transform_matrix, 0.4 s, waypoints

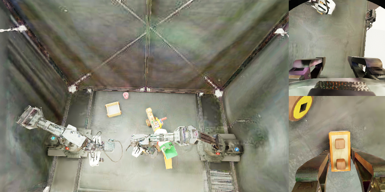R -34 1 20, -14 -29 -95, -89 45 -1, 31. L -101 232 230, -12 -28 -95, -98 -8 15, 51. Camera -219 11 1244, 44 0 -90, 3 -100 2
right matrix: -0.431 -0.891 -0.142 -0.034 -0.841 0.454 -0.294 0.001 0.327 -0.007 -0.945 0.020; gripper: 0.031
left matrix: 0.120 -0.985 -0.124 -0.101 -0.957 -0.081 -0.278 0.232 0.264 0.153 -0.952 0.230; gripper: 0.051

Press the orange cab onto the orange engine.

right matrix: -0.440 -0.886 -0.145 -0.035 -0.838 0.463 -0.288 0.013 0.322 -0.005 -0.947 0.047; gripper: 0.000
left matrix: 0.118 -0.985 -0.125 -0.101 -0.957 -0.080 -0.277 0.232 0.263 0.153 -0.953 0.230; gripper: 0.052
